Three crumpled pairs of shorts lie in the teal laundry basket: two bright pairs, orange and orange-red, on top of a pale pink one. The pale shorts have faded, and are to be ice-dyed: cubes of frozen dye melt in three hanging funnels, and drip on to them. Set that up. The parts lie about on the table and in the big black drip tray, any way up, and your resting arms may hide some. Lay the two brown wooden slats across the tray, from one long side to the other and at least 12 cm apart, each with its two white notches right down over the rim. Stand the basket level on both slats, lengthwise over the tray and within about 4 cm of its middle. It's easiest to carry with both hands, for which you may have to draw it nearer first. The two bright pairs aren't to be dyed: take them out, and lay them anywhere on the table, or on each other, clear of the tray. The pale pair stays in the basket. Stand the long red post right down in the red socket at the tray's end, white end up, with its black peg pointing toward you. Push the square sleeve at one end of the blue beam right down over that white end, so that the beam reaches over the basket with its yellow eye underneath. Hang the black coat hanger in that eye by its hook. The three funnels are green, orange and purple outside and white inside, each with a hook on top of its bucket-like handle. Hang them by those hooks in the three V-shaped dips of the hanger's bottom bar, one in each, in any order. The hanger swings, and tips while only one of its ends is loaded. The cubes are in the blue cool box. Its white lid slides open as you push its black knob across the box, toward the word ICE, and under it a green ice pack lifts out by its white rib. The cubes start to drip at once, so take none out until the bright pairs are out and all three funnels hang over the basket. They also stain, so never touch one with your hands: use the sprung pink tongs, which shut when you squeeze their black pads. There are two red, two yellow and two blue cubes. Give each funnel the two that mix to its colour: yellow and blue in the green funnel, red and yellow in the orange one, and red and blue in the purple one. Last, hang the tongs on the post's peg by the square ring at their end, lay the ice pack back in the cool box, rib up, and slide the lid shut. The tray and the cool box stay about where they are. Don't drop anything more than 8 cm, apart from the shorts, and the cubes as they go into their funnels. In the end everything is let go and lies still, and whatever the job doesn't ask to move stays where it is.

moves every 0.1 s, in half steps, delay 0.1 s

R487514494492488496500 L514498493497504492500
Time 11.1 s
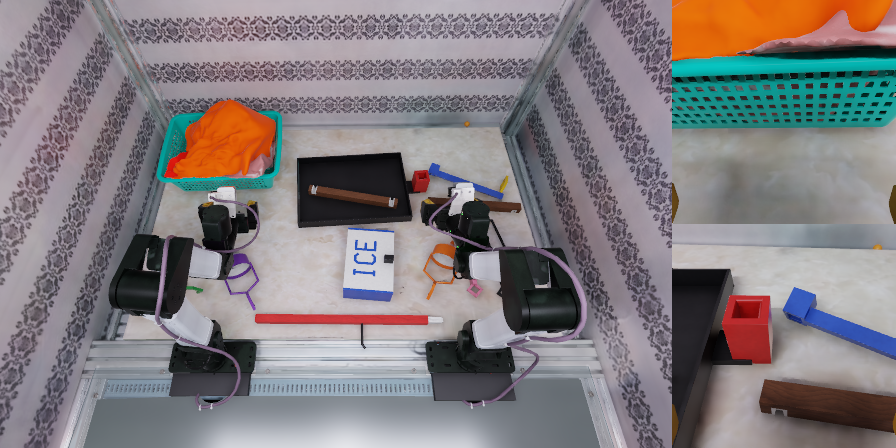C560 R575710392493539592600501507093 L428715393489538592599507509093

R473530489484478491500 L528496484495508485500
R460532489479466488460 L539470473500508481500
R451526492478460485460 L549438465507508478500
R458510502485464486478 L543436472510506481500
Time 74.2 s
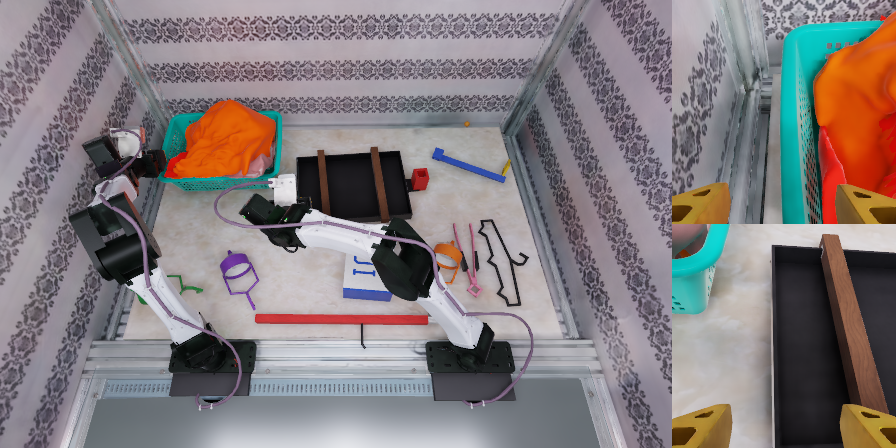C560 R472705388502557582600491504046 L372699423498550586600501502045

R460466500515502518500 L497520527
R460466500513502519500 L497520527
R464464500513502519500 L498516524
R470462504510502518500 L498514520
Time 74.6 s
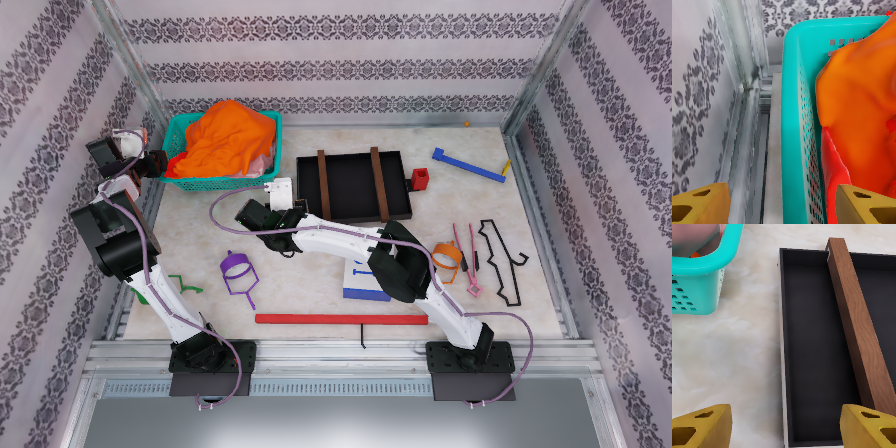C560 R470705387502555584600491503046 L371701425497550586600501502045

R473462507509502518500 L499510515
R476464509509502518500 L499508515
R477466508508500516500 L499508515
R477468508508500516500 L500510511
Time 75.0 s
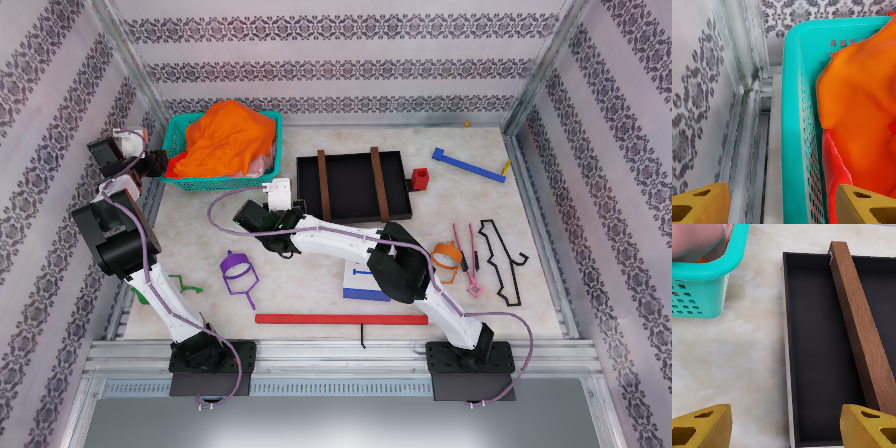C560 R469704387501554584600493503046 L371701426497550587600501502045

R479470505507500514500 L500508506
R484476503506500511500 L501504502
R490486501502500506500
R497498499
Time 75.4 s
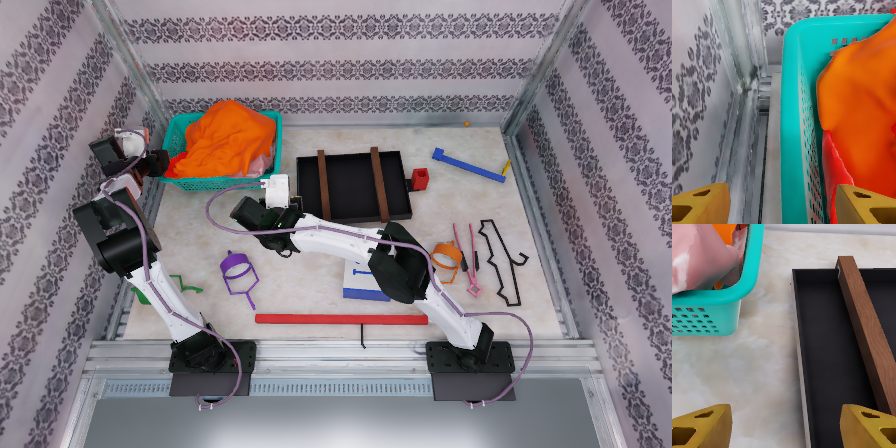C560 R467701388498551586600499503046 L371702426498550586600500503045

hold
R501506497
R501506497
R501506497
R501506497
R501506497
R502506499
R502504499
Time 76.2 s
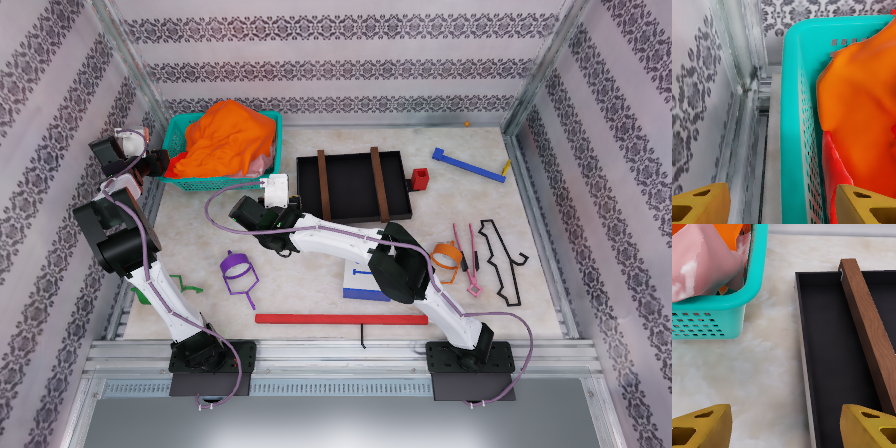C560 R466700388498551586600500503046 L371702426498550586600500503045

hold
hold
hold
L496508518500496500500
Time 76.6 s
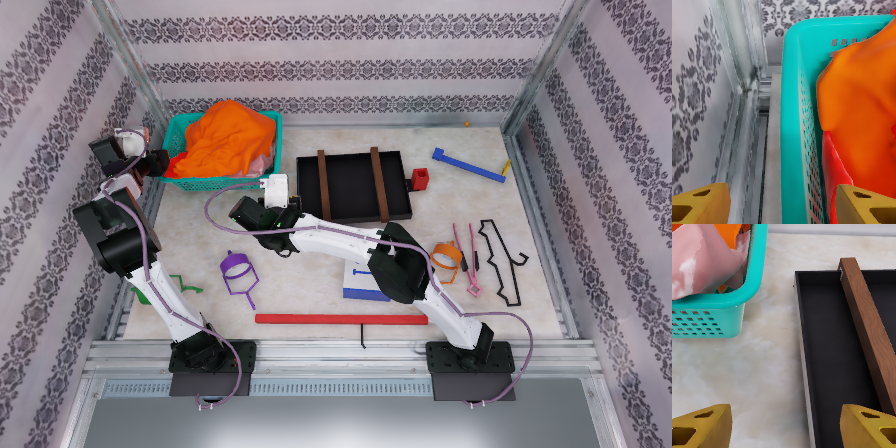C560 R467701388498551586600499503046 L371702426498550586600500503045

L493518539503492501500
L496532548500494500500
L501544544
L502542535497498497500
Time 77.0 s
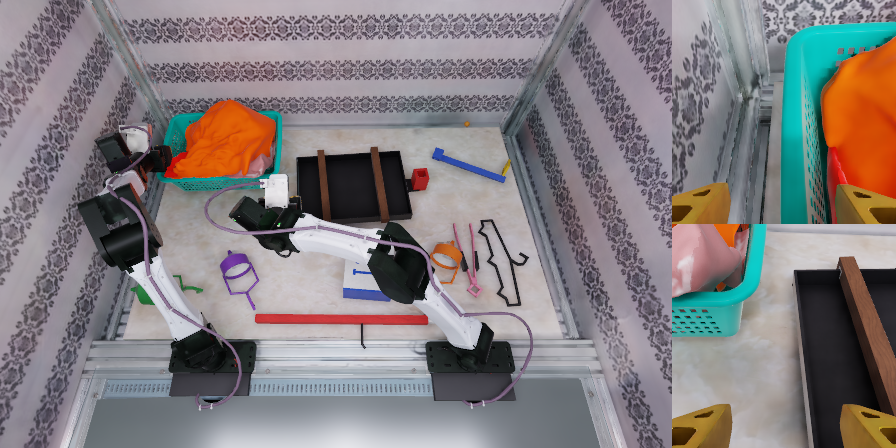C560 R467701388499551586600498503046 L371705432496550587600501504045

L498532530
L497516520
L496512518500498500500
L496512518
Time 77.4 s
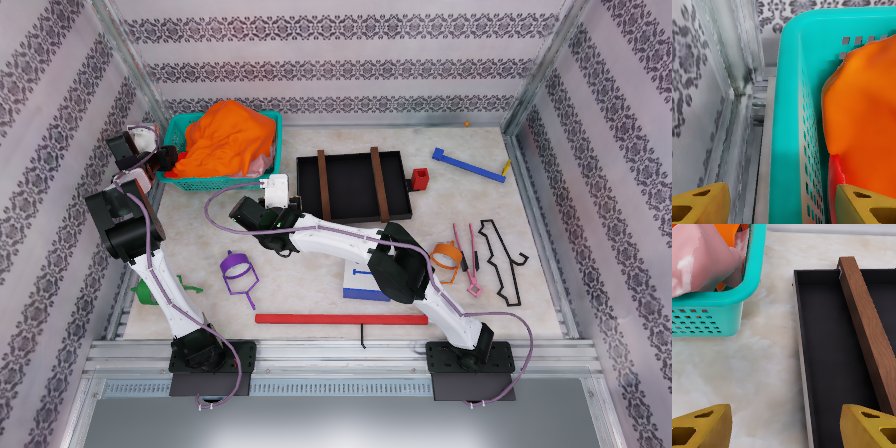C560 R467701388499551586600498503046 L372710437496551586600500504045

L497514520
L498516513
L500516511
L500512511
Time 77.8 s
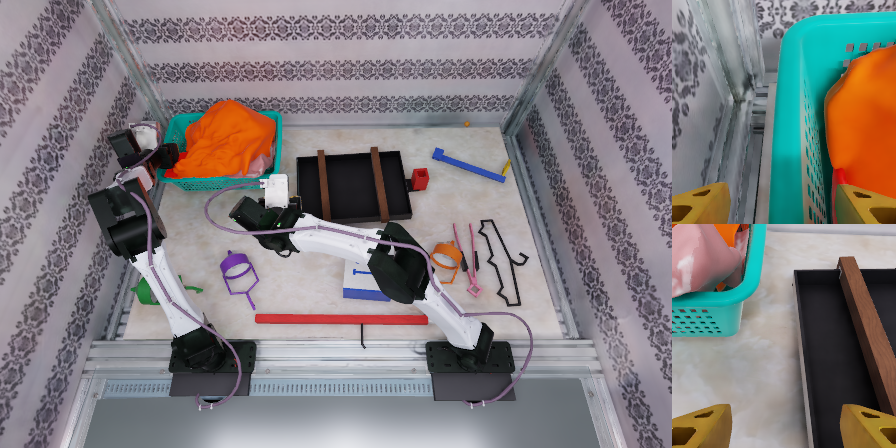C560 R467701388499551586600498503046 L372711440496550586600500504045

L499512515497502499500
L501514515
L502518512497502499500
L504522501
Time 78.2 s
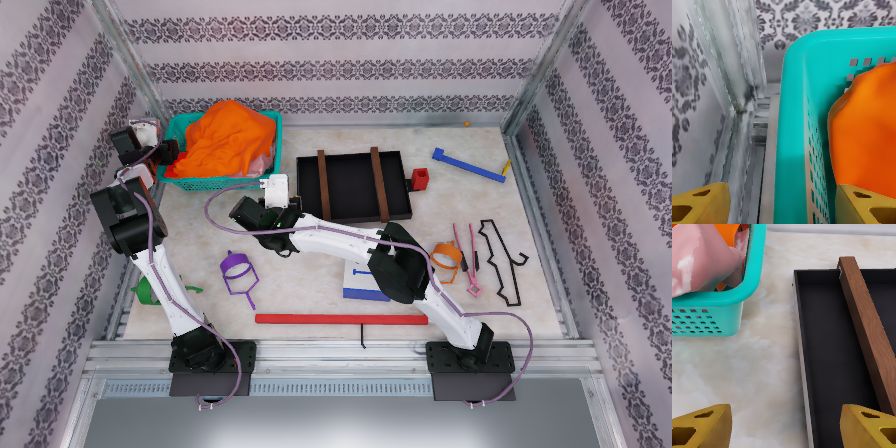C560 R467701388499551586600498503046 L371710443496549587600501504045

L505522496495502498500
L503518497
L503516497
L502516495
L503516497
L503516497
L503516497
L501514497
L501516496
L503514497
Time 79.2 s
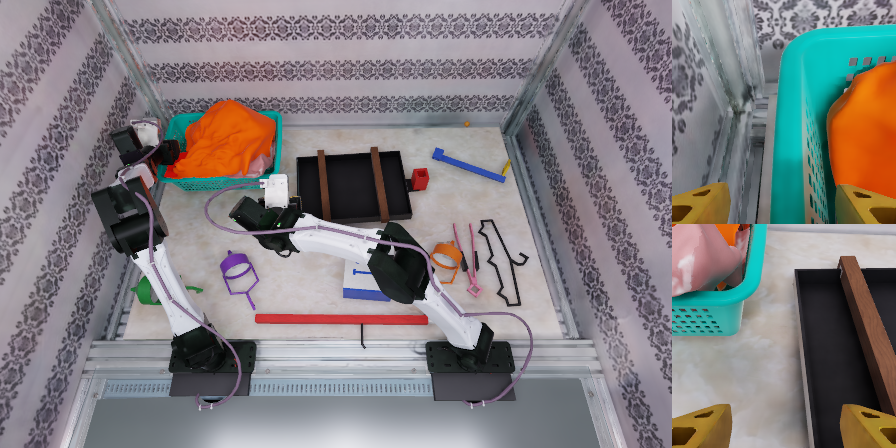C560 R467701388498552586600499503046 L371711444496549587600501504045

L502514495
L502514495
L502514495
L502514495
L502514495
L502512495
L502514495
L502512495
L502512495
L503512497495500498460
L501512497495500498460
L497512497496498499476
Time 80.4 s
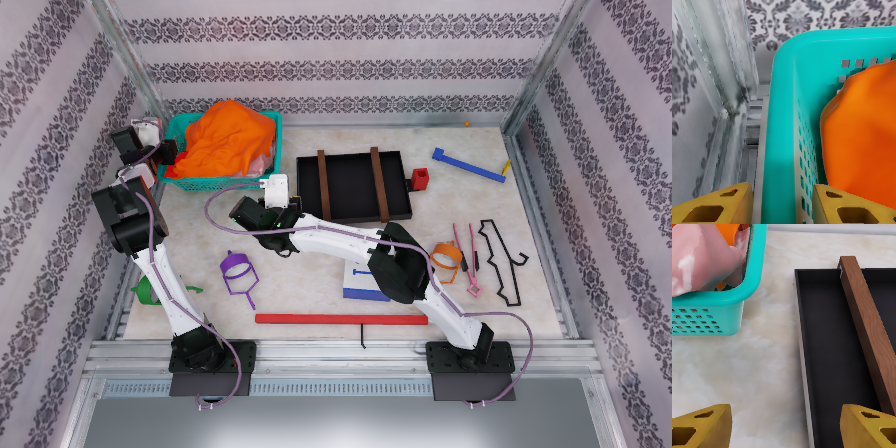C560 R467701388498552586600499503046 L373711444499549587600500502016

L496512495496496501485
L496512495496498501485
L494512496496496501485
L494512496
L496512495
L496512495
L494512496
L500506481499500503490
L506502468501502504490
L512504445
L518510426497504503490
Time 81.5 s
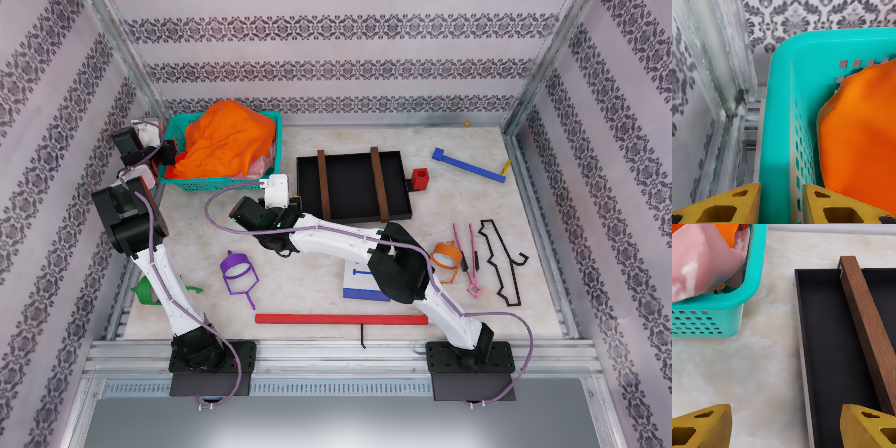C560 R467701388498552586600499503046 L373710442498546589600500503016

L522512414492506503490
L521514410491506503490
L522516407491508503490
L522516405491508503490
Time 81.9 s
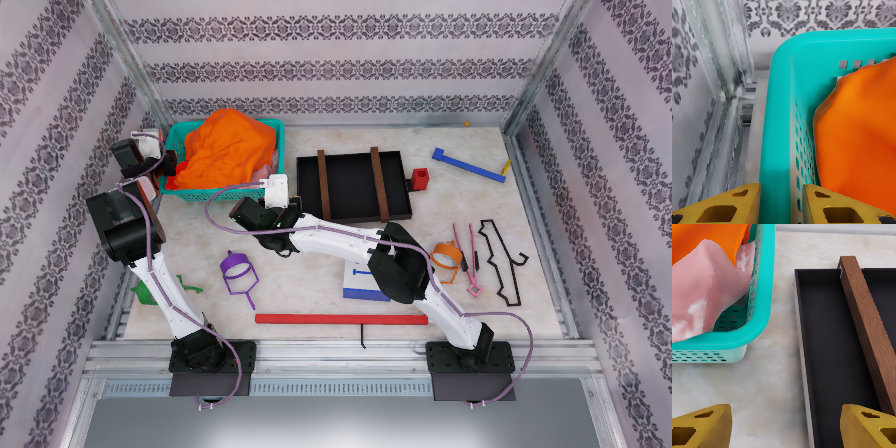C560 R467701388498552586600499503046 L376710431498547588600500503016

L522516405492508501490
L520516408492508503490
L518514430492508503490
L517514435492508503490
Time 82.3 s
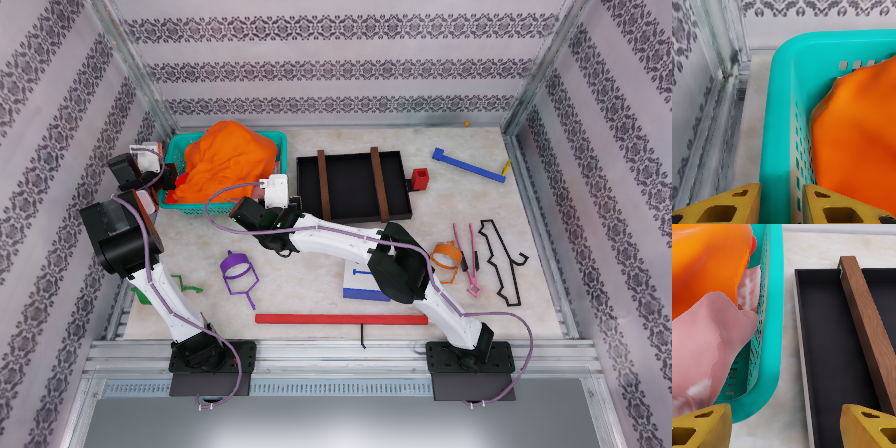C560 R467701388498552586600499503046 L378711420499547588600499502016

L516514437492506503490
L518516430491506503490
L515514441491506503490
L514514448491508503490
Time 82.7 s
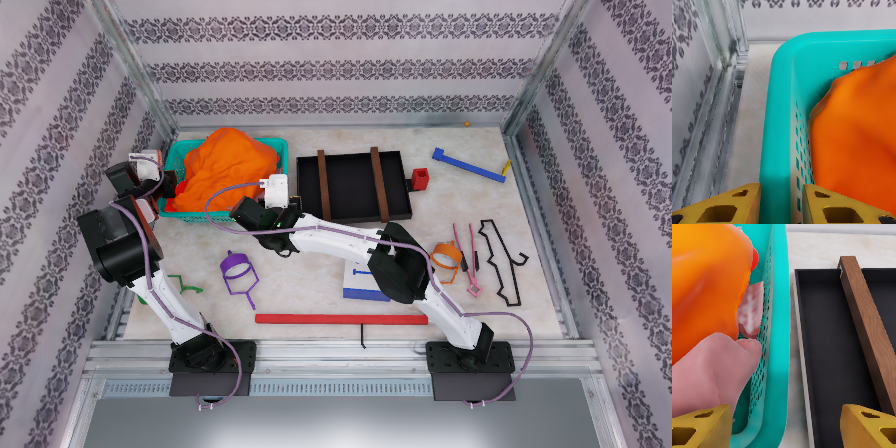C560 R467701388498552586600499503046 L379711415499547588600499501016

L513514453492508503490
L514514450492506503490
L514512450492506503490
L515514452492506503490
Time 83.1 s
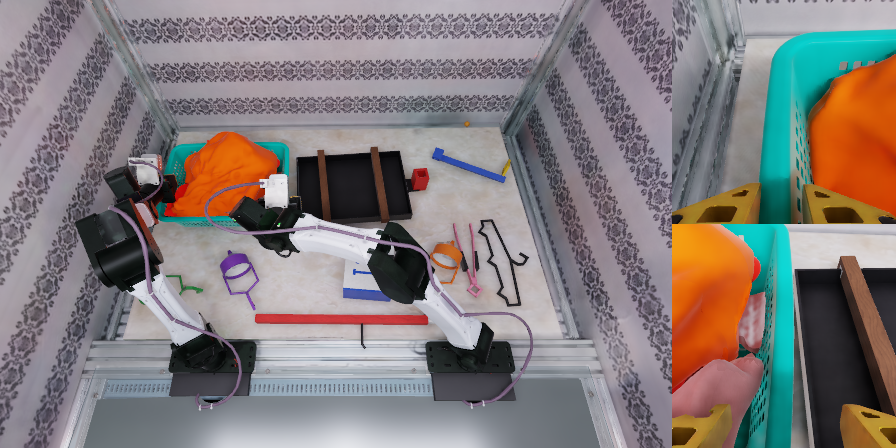C560 R467701388498552586600499503046 L380711412500547588600499501016

L514514455492506503490
L514514457492506503490
L512514462492506503490
L511514466491506503490
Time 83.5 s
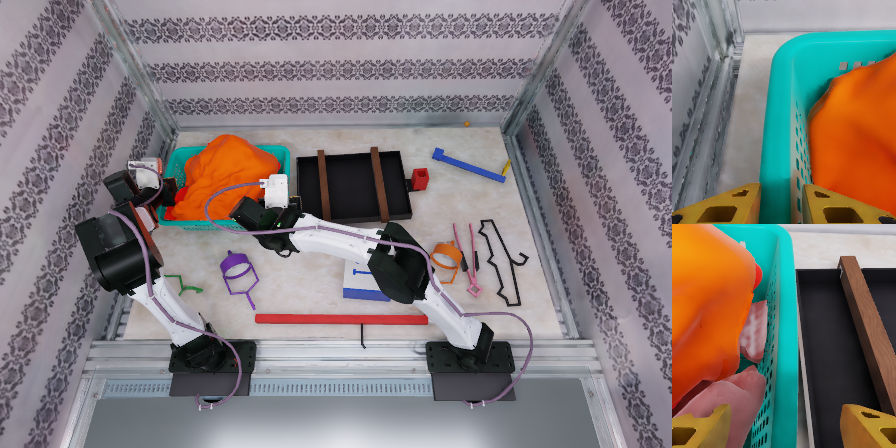C560 R467701388498552586600499503046 L381711409500547588600499500016

L510512469491506503490
L510514469491506503490
L508514469491506503490
L510512469491506503490
L510514469491506503490
L508514469491504503490
L508514469491504503490
R500512523 L508514469491504503490
R498524547501498502500 L508514469491504503490
R498536566 L508514469491504503490
R502544578502500499500 L508514469491504503490
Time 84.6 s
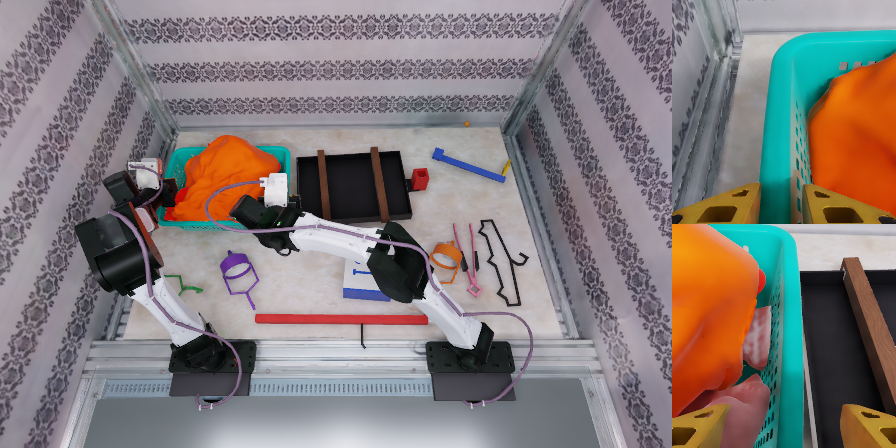C560 R466703391498551586600500503046 L381711409501547588600499500016

R499534558 L508514469491504503490
R493522545 L508514469491504503490
R488516538 L508514469491504503490
R487508530 L508514469491504503490
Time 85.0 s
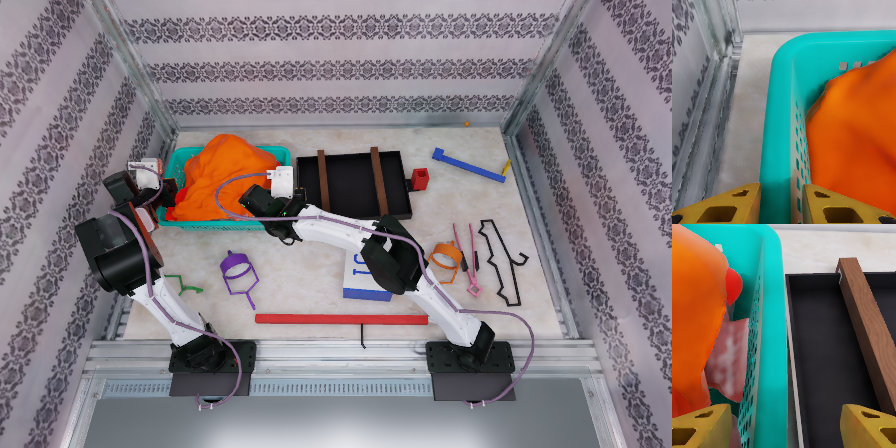C560 R468708399501552586600498501046 L381711409501547588600499500016

R489512534 L508514469491504503490
R492516532 L508514469491504503490
R491518535 L508512469491504503490
R492516524 L508512469491504503490
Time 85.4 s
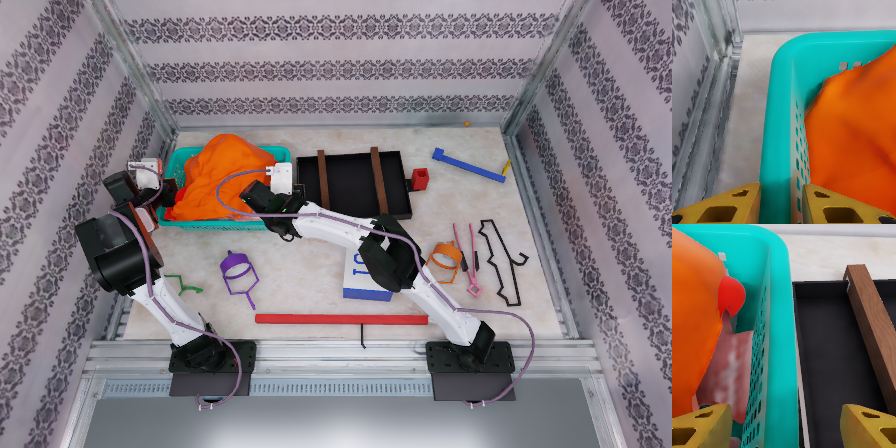C560 R468709404500551586600498501046 L381711409501547588600499500016

R490512520 L508514469491504503490
R490512520 L508514469491504503490
R491512522 L508514469491504503490
R492514524 L508512469491504503490
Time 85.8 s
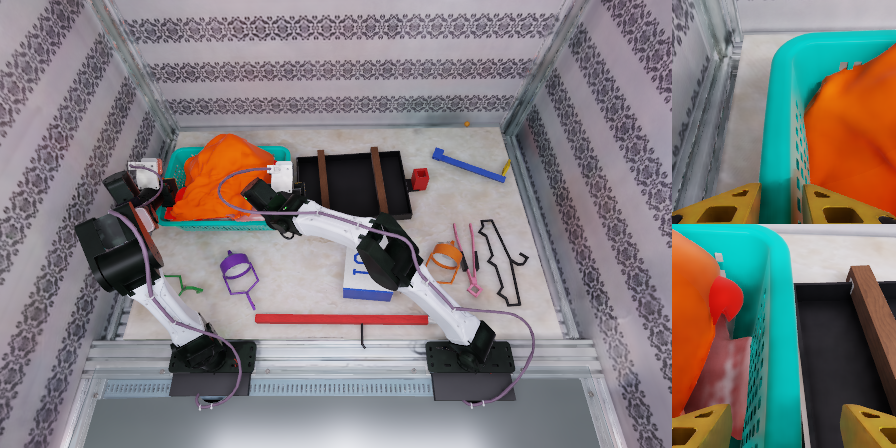C560 R467710406500551586600498501046 L381711409501547588600499500016

R494516524 L508512469491504503490
R494516519 L508514469491504503490
R495518515 L508514469491504503490
R495518510 L508512469491506503490
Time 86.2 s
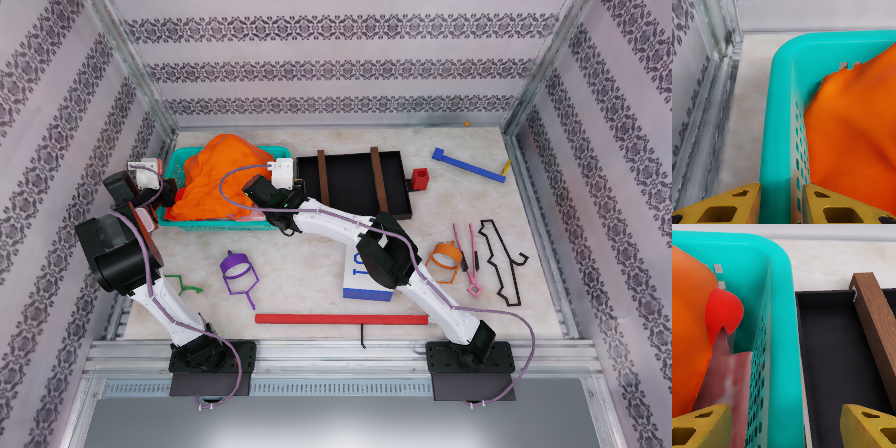C560 R467710408499551586600499501046 L381711409500547588600499500016

R494518508 L508512469491504503490
R494518506 L508512469491504503490
R494518508497496499460 L508512469491504503490
R496518506497496499460 L508514469491506503490
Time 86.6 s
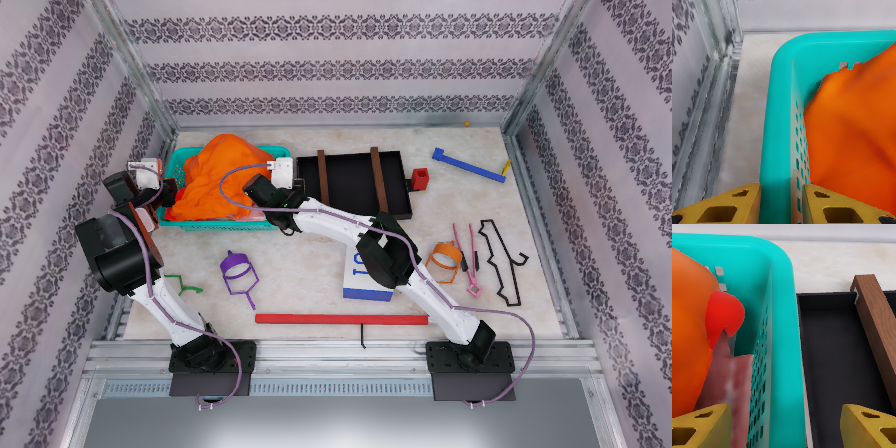C560 R467710409498550587600500502025 L381711409500547588600499500016

R498520501497498497475 L508512469492506503490
R504520501498500494485 L509512471492506503490
R504518501498500494485 L509512471492506503490
R504518501498500494485 L509512471492506503490
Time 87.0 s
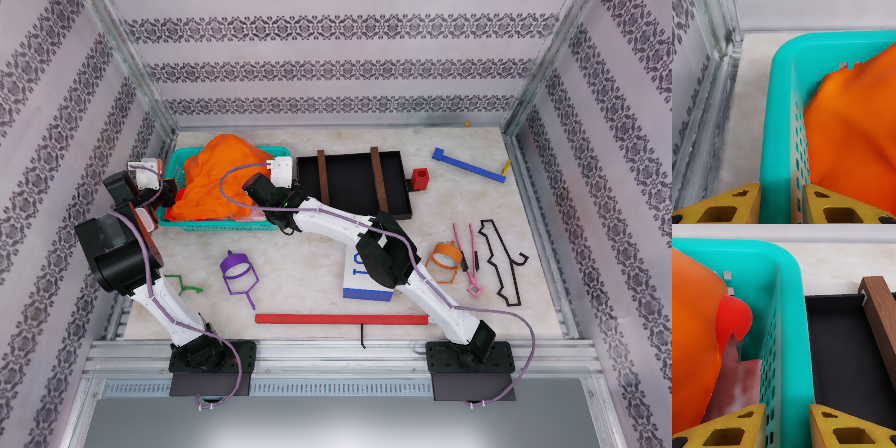C560 R466710409497550586600501503016 L381711409500547588600499500016

R504518501 L511512471492506503490
R504518501 L509512471492506503490
R504518501 L509512471492506503490
R504518501 L509512471492506503490
R504518501 L509512471492506503490
R504518501 L509512471492506503490
R504518501 L509512471492506503490
R504518501 L509512471492506503490
R503484501499500498490 L505482485496502501490
R499450504500500500490 L500450500500500500490
R499426504 L499426498
R503402501 L501400497
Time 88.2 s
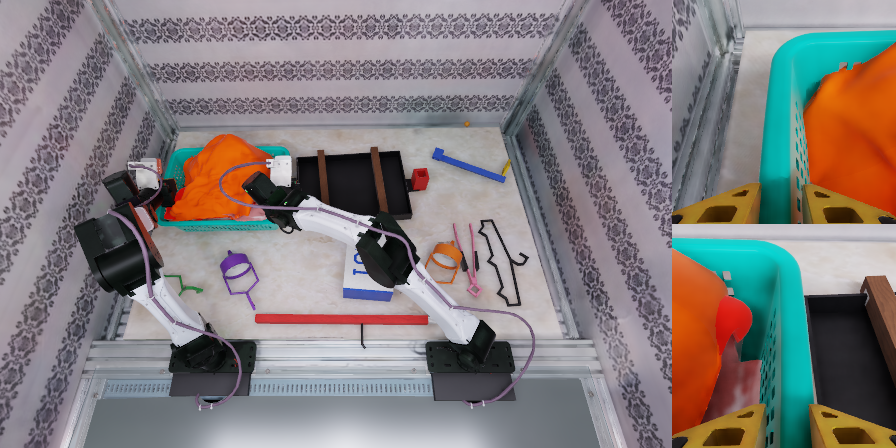C560 R465710410497551586600501503016 L381711409500549587600498501016

R510384499 L511380496
R518368498508502504490 L518356498511502507490
R517382500510502505490 L516356503517504511490
R537382508513504508490 L532348512524504515490
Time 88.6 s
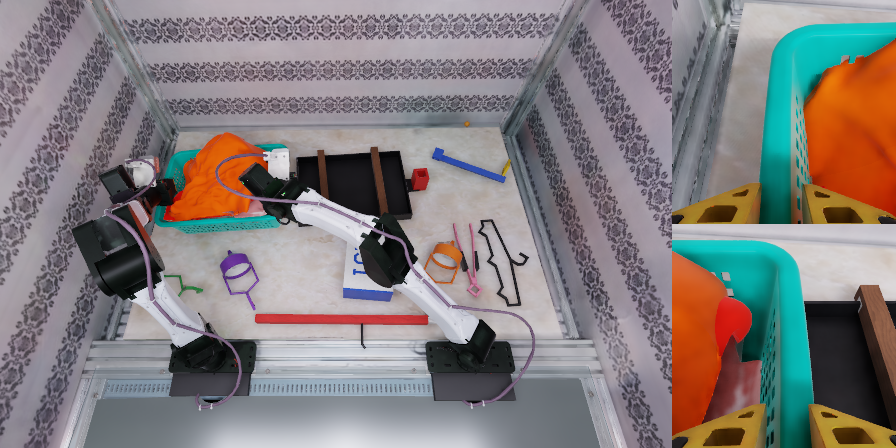C560 R466705409497556583600497505016 L381710405501559580600492505016

R535386509516506509490 L531348521531506516490
R535386509516508509490 L530350523533508516490
R528384507520508508490 L522352526538510516490
R523384505520508508490 L518352526538510516490
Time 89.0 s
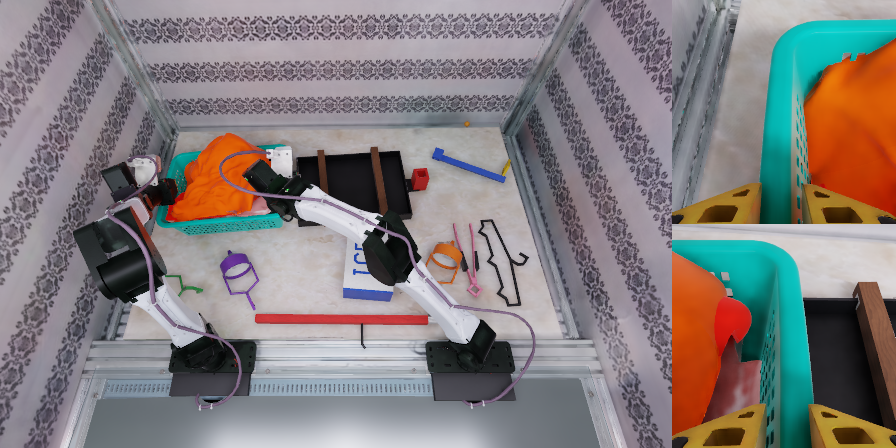C560 R467705410496558581600498506016 L383710405500562578599492507016

R523384505520508508490 L518352526538510516490
R523384505520508508490 L518352526538510516490
R523388505520508508490 L516356526538510516490
R543390506518508508490 L537358527535510515490
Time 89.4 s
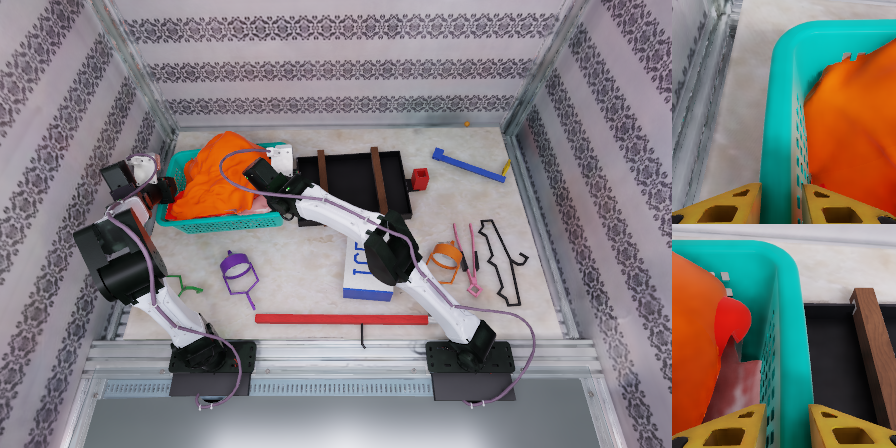C560 R468701410496556583600498506016 L384705406500560580600492506016

R565412511515506507490 L560382525531508515490
R582440515510502505490 L578414521524504513490
R559464517506498504490 L556444514517500511490
R554480521503494503490 L551464507514496510490
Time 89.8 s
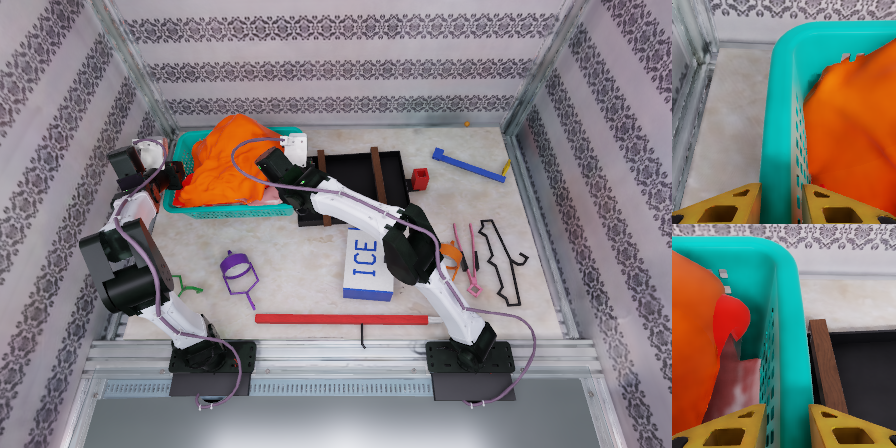C560 R481690411500551586600499501016 L396693410503553585600493501015

R554492521503492503490 L552474503512494511490
R555494519503492503490 L551476501512494511490
R565484521503494503490 L560472506514494510490
R566478523506492504490 L562464508517494511490
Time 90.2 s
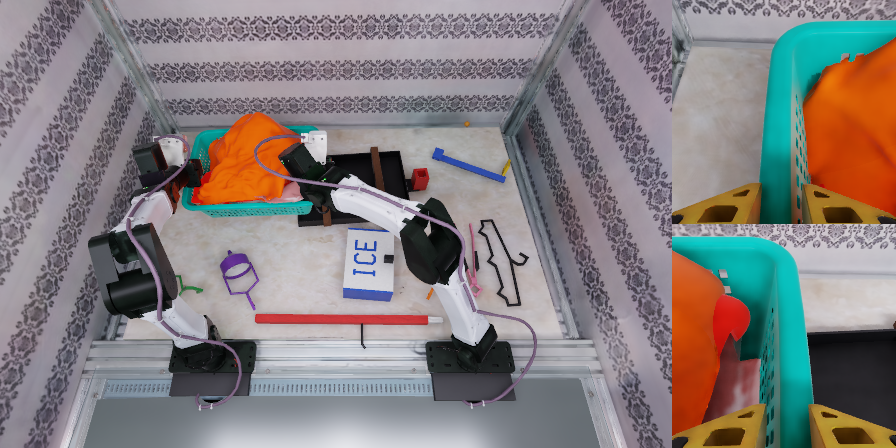C560 R492692412499553585600499502016 L407695411503555583600493501015

R559478522508492504490 L553462507517494511490
R561476523508492504490 L558462507519494510490
R563476527508492504490 L560462508519494510490
R555478523508492504490 L551464507519494510490
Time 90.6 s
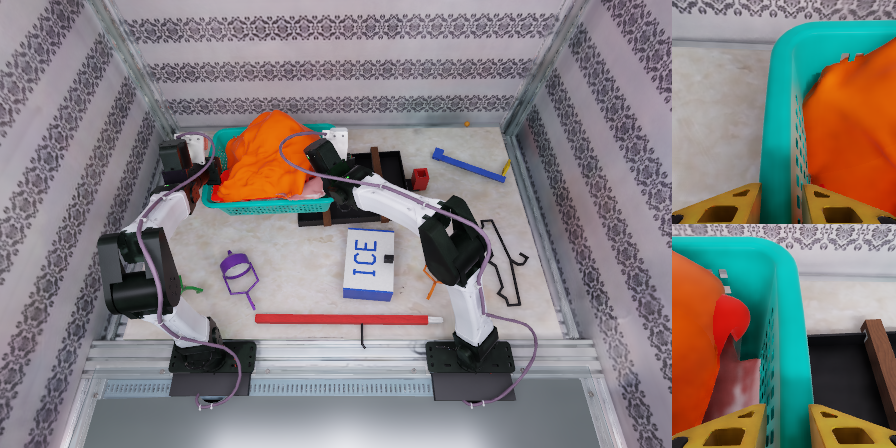C560 R504692414498553585600500502016 L419695412502555583600493502015

R562476525508492504490 L558464507517494511490
R566476523508492506490 L560464508519494510490
R557476524508492506490 L555462510519494510490
R562474525510492505490 L558462513519494510490
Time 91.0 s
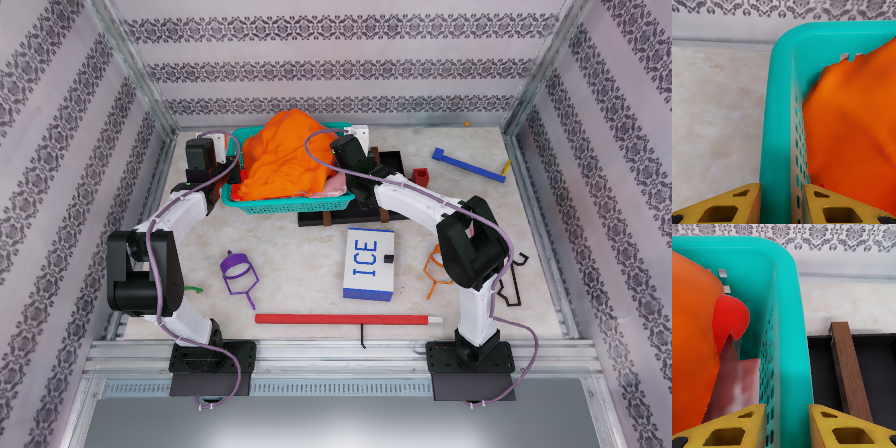C560 R515692416498554584600500503016 L430695413501556583600493503015

R565472528510492505490 L559462517519494510490
R561474527510494505490 L554462519517494511490
R566470530512494504490 L560462525517496511490
R570474530511494502490 L565468528514496510490
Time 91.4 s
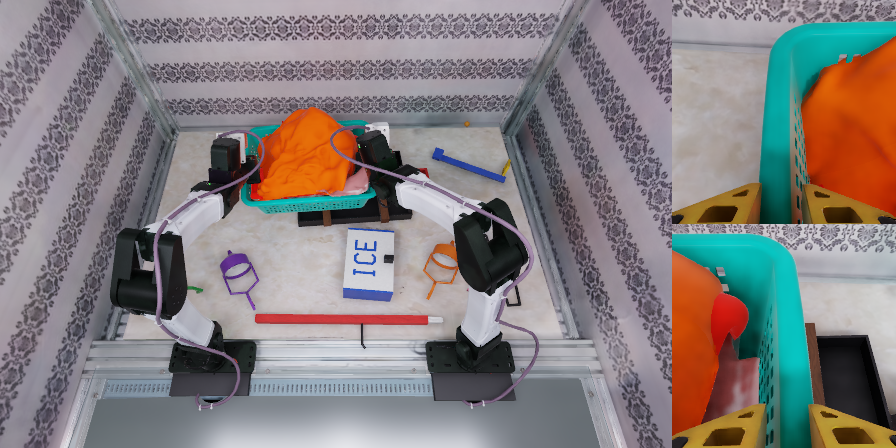C560 R528691418496554584600501505016 L443692413499553585600494504016

R556482525510494503490 L551478524512496511490
R553486524507494502490 L548486521510496509490
R549486523509494501490 L545486520510494509490
R535484520509494501490 L530484519510496509490
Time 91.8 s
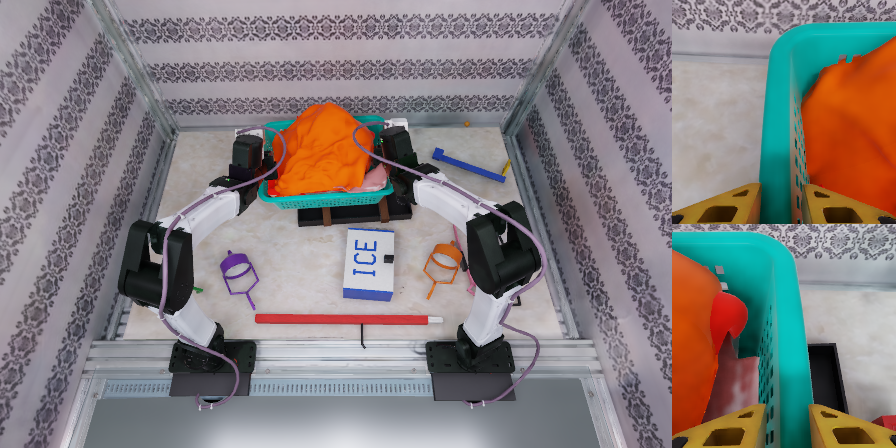C560 R537691420496554584600501504016 L452692414499552585600495504016

R536482519509494501490 L530486519509496507490
R530484519511494500490 L528488518509496507490
R533486520511494500490 L530490519509496507490
R525486517511494500490 L521492516509496507490
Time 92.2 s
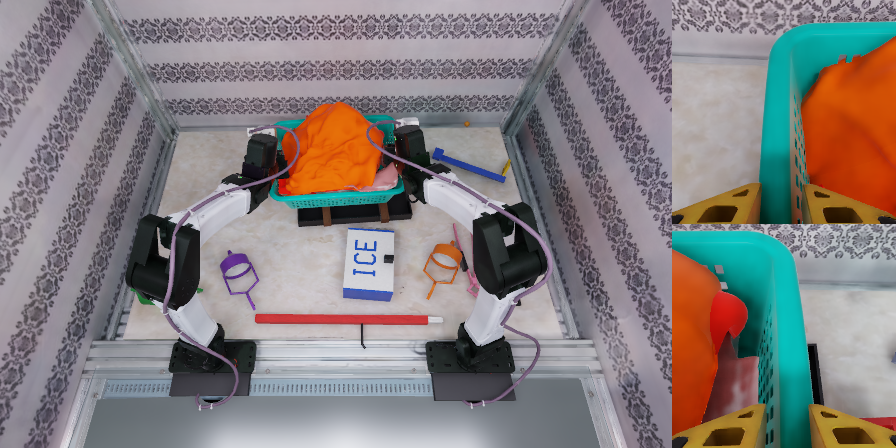C560 R544692421495554584600502504016 L460692415499552585600495504016

R517486517511492500490 L512494517509496507490
R512488517511494502490 L508492516510496509490
R512488517511494502490 L509494518512496509490
R513488519511494500490 L507494519511496507490
